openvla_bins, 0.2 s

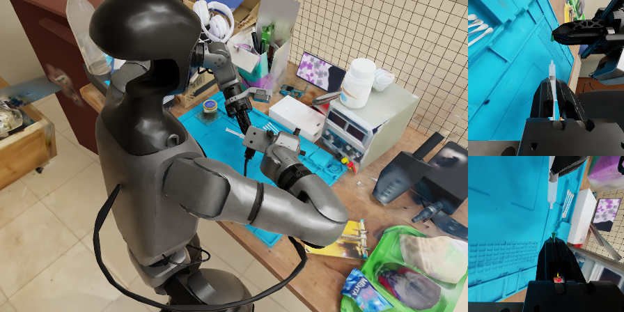R 118 -13 852, 12 1 99, 36 -93 -3, 3. L 41 -48 876, 36 93 -5, -16 1 -99, 9. Camera 688, 0 -66 -75

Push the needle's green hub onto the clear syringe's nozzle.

127 130 128 130 128 134 0 128 128 128 128 128 128 0
